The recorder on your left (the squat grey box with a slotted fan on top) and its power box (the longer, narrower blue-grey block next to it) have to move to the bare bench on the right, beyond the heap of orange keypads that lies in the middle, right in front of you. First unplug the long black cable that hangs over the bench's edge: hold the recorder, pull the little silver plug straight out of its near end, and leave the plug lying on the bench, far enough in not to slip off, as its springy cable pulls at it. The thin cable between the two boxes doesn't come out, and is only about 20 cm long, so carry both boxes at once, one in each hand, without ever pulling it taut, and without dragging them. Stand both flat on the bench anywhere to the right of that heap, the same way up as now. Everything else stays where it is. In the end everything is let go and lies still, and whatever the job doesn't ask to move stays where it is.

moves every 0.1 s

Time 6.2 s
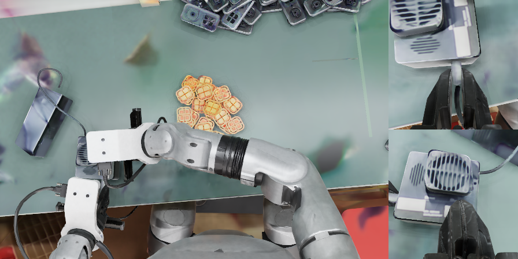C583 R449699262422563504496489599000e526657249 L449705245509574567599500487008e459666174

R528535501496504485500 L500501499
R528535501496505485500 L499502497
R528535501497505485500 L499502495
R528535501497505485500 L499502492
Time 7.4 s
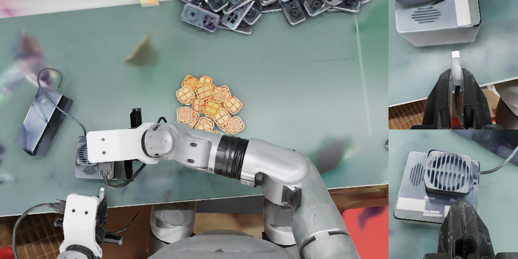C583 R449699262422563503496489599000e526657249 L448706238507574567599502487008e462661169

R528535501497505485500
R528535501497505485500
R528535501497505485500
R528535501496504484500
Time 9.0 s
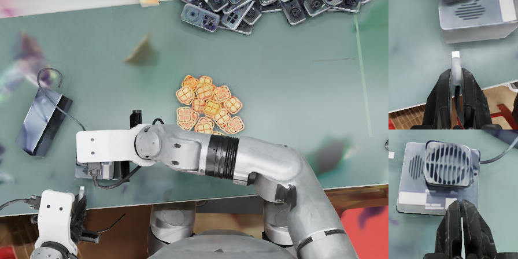C583 R452698262434575506499491600006e523653251 L437705239509576564599501485008e454662173

R505487494497502497513 L469499505495499501492
R507487496497503496507 L476500506495499501492
R507490495497503496515 L484501511494500501492
R508493497497504495511 L487502516492500501492
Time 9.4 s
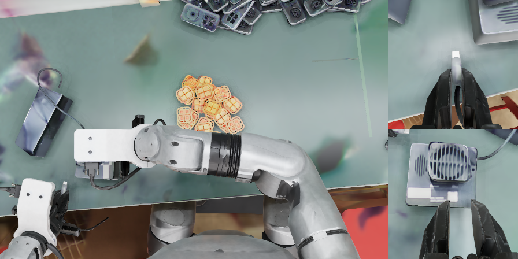C583 R454694261437578507502493600022e523652252 L430705242509580559599501484008e445663178

R505496495497503496517 L489503519491501502492
R504499495497503496513 L492506519490500502492
R502500494498502497519 L493507516491500502492
R501500493498502497513 L494506514493499502492
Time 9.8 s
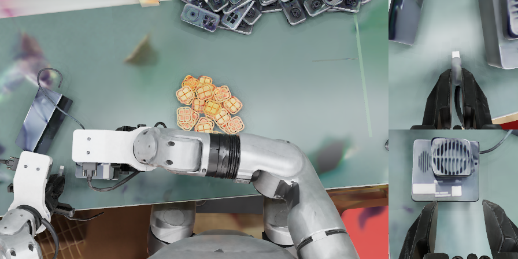C583 R455693260441580507505495600045e523651252 L428706248510586551598499481008e437664187

R501500493498502497519 L494506510496499501492
R502501493498502497513 L495506508
R502501493498501497519 L495506507
R501501493498501498513 L495504508
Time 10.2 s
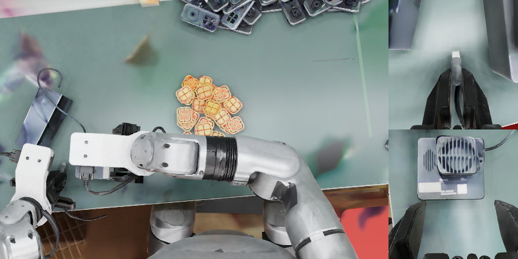C583 R455693258444582508507496600065e521651251 L428709250511587548598497482008e436665190

R501501494498501498519 L494503507
R501501495499501499513 L494501506
R501501496499500499507 L495499506
R500501496 L495498505
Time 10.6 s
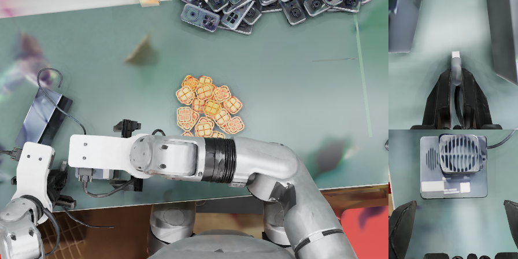C583 R455693257445583508508496600084e521652251 L427711250511587547598497482008e436665191

R500501497 L495497505
R500501497 L495497505
L495497505
L496498504
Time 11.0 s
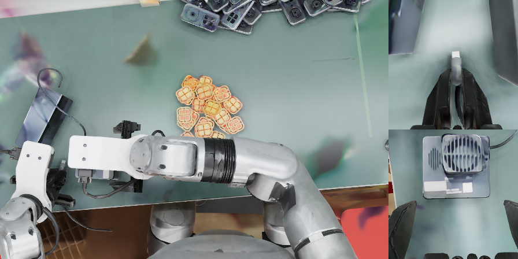C583 R455693257445583507508497600084e521652251 L427711251511587548598498482008e435666191

L497498503
L498498502
L499498502
L499499501
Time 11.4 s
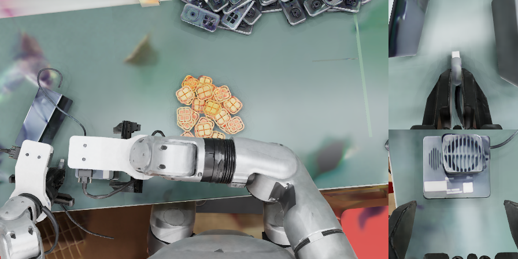C583 R455693257445583507508497600084e521652251 L426710252510587548598499482008e435666191

hold
hold
hold
hold
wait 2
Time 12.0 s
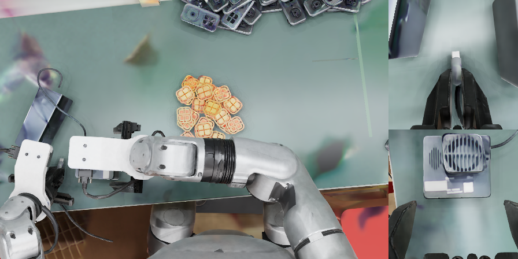C583 R455693256445583507508497600084e521652251 L426710252509587548598499482008e435666191

L500500500499500500515
L500500500499500500515
L501498500499500500513
L501497499
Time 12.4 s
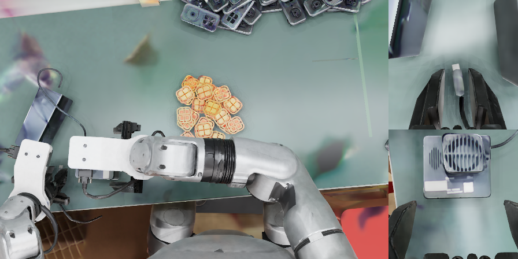C583 R455693256445583507508497600084e521652251 L426710252509587548598500483023e435665192

L501485501501502500505
L500473503502503499500
R500501500 L499464504503504499506
R499501500 L499461504503505498505
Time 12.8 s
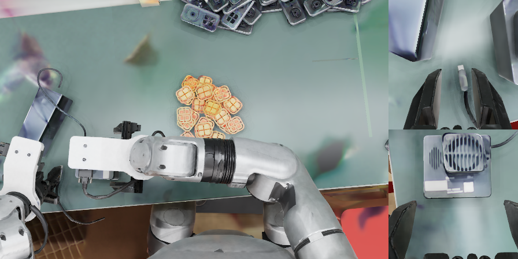C583 R455693256445583507508497600084e521652251 L425702253509586550598502480029e432663192

R498503500 L497469505503506498511
R497504501 L496478507504506497509
R496505502 L491487513505507497516
R496506502 L486491518505508497513
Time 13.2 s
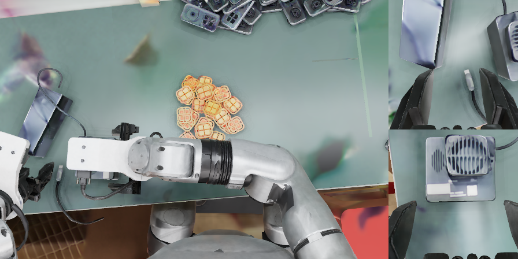C583 R454695256445583506508498600084e520652250 L422693256515583553596502471047e428658194

R497506502 L483494523505510497519
R497505502 L482497523505510496513
R497504501 L485499518504508496519
R498503502 L488500513503506497513
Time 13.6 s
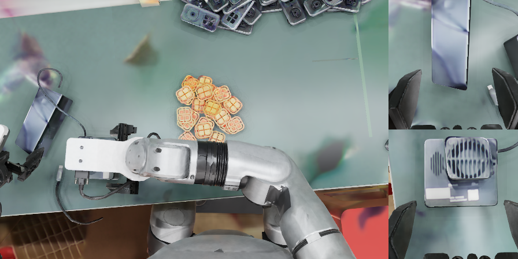C583 R453696256445583506508498600084e519652250 L416691264523579557592501462068e425656200

R499502502 L494501506501503499507
R500501502 L497500503
hold
hold
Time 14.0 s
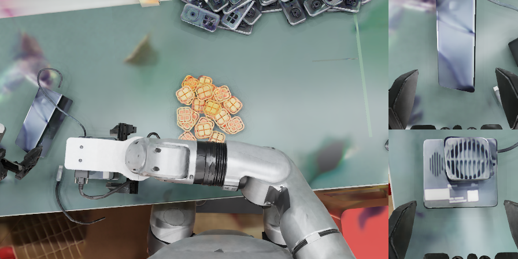C583 R453696256445583506508498600084e518652250 L415692265525579557591500459075e425655202

hold
hold
hold
hold
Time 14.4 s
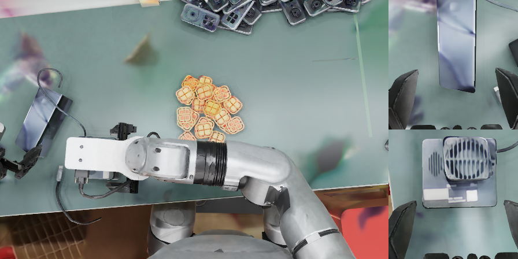C583 R453697256445583507508497600084e518652250 L414691265525579557591501459075e425655202

hold
hold
hold
hold
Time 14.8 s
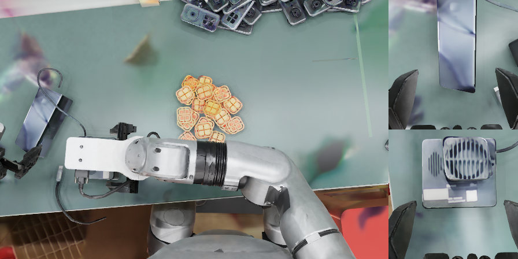C583 R453697256445583507508497600084e518652250 L414691265525579557591500459075e425655202

hold
hold
hold
hold
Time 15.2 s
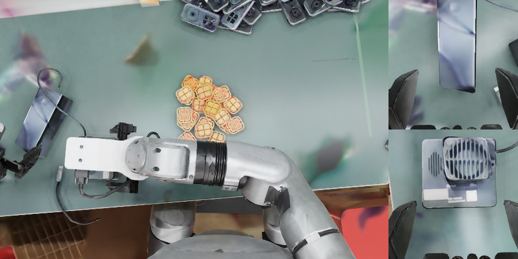C583 R453697256445583507508497600084e518652250 L414691265525579557591500459075e425655202

hold
hold
hold
hold
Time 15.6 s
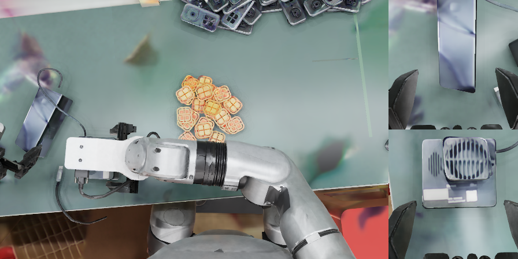C583 R453696256445583507508497600084e518652250 L414691265525579557591500459075e425655202

hold
hold
hold
hold
